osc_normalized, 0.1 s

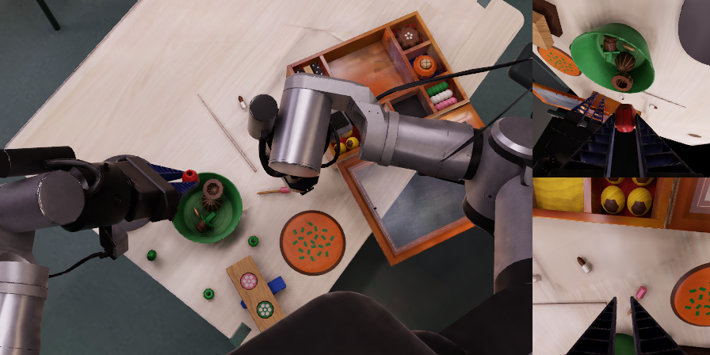R 379 -206 44, 10 -6 -99, -99 1 -10, 19. L 432 -57 107, -7 -63 -78, 93 25 -28, 26. Camera 136 -16 1105, 23 -14 -96, -54 -84 0

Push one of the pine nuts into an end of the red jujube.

[0.046, -0.016, -0.003, -0.098, -0.011, 0.188, 0.64, 0.042, 0.017, 0.024, -0.020, 0.012, 0.050, 1.00]
